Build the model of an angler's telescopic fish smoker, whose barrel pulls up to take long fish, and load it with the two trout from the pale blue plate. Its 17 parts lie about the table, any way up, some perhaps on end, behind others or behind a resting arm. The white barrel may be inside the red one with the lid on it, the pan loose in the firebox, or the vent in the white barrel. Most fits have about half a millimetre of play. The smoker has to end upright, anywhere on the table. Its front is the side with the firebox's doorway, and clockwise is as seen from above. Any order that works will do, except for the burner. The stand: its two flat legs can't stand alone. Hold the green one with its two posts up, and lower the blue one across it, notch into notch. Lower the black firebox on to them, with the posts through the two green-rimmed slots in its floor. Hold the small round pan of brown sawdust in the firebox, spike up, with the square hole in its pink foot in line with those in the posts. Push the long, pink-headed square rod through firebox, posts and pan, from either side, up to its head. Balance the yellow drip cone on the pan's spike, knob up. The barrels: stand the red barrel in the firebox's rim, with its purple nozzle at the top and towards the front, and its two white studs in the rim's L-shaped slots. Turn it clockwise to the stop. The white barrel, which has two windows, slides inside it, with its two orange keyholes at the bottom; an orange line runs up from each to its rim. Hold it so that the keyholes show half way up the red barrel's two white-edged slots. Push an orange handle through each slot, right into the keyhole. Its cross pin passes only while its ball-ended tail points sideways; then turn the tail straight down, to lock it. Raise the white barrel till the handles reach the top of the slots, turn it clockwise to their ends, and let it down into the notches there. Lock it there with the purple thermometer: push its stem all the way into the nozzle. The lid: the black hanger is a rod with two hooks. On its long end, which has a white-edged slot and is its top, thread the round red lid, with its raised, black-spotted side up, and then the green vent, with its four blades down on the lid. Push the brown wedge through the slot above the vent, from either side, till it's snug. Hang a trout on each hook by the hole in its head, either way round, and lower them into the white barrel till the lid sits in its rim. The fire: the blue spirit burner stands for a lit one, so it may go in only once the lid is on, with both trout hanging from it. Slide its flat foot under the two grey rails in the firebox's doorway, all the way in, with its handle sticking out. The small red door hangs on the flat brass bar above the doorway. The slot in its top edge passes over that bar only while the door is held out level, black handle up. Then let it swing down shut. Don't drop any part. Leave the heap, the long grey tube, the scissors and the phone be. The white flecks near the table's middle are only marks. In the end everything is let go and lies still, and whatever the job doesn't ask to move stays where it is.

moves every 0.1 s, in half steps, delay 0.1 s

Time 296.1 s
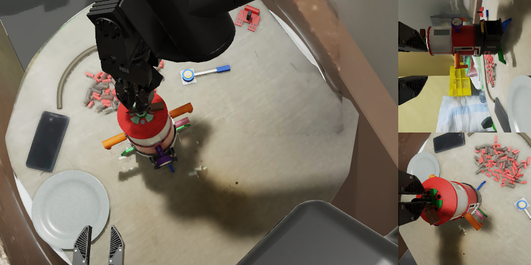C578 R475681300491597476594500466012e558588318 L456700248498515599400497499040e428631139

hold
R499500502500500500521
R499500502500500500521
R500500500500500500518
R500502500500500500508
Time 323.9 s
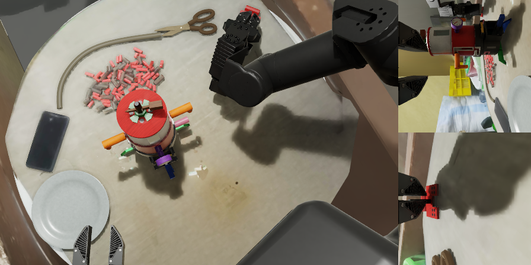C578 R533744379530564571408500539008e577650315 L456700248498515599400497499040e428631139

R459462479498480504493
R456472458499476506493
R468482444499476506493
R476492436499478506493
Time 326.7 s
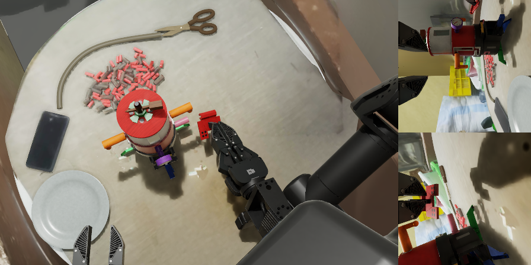C578 R509728299458534584411470467008e595674290 L456700248498515599400497499040e428631139

R470490447508492502493
R461488436508488502493e501528449
R476494459506494501493e517522453
R479496462500498496493
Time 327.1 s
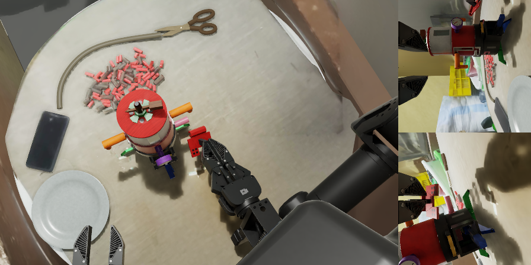C578 R503726289453530583413472460008e595678283 L456700248498515599400497499040e428631139

R461490453501494489493
R450484448500490491493e494518463
R467488468500494496493e511514461
R479494479492500489493
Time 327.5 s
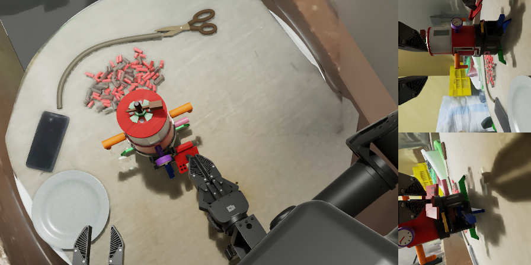C578 R496725281451534580413479456008e594681278 L456700248498515599400497499040e428631139

R470494480488498483493
R461484480489496486493e488510483
R473486491496498491493e502510474
R484494492490502488493
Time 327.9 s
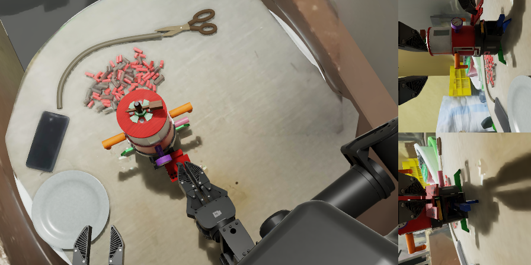C578 R491724278453542577412486455008e593682276 L456700248498515599400497499040e428631139

R483498494486502484493
R477486497487500487493
R483486503493500492493e496508480
R485490504491502491493e499510470
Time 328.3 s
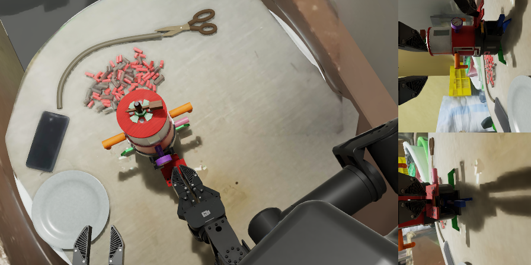C578 R487724278458553573411492455008e590683274 L456700248498515599400497499040e428631139

R491500500485504486493
R485492504485504486493
R487488507491502491493
R487488507493502492493e490508475
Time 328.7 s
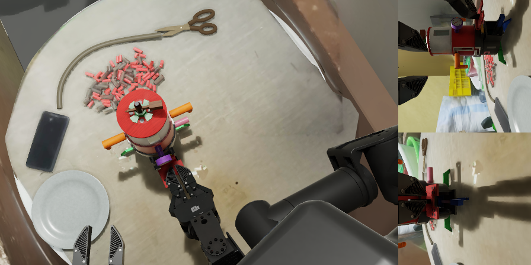C578 R486724277466565568410499457008e587685270 L456700248498515599400497499040e428631139

R491496504490502488493e487510467
R495496502489502495493
R497494505
hold
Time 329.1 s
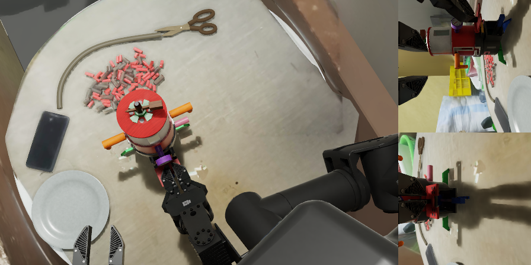C578 R485724278469570565410500457008e586686268 L456700248498515599400497499040e428631139

hold
hold
R498502504
R496504507
R496506507
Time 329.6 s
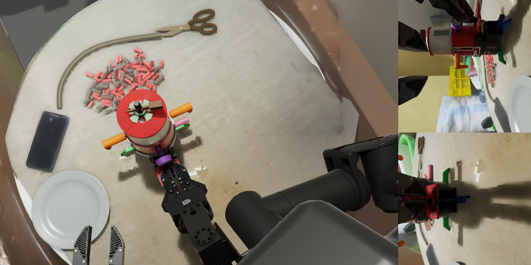C578 R485724278469570564410500457008e586686267 L456700248498515599400497499040e428631139

R496504507e504504479
R497506505e504506473
R502508501
R502508501
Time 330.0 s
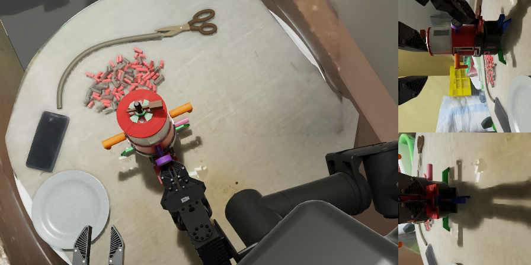C578 R484725279469570565410500457008e587686265 L456700248498515599400497499040e428631139

R500506500
R500508500e503504477
R500510500e504504473
R501512498
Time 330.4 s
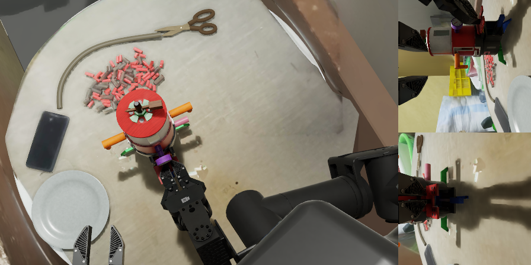C578 R484727279469570565410500457008e588687263 L456700248498515599400497499040e428631139

R500510500
R498506499
hold
hold
